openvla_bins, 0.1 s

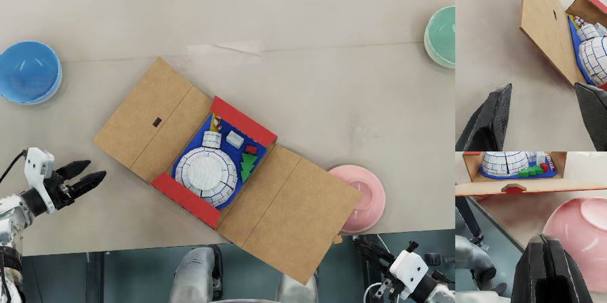R 233 167 739, -73 -52 44, 64 -75 18, 0. L -254 33 784, 69 -47 55, 72 34 -60, 52. Camera 826, 0 -22 -98

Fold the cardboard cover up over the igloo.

122 123 130 128 127 128 0 133 123 130 128 127 128 166
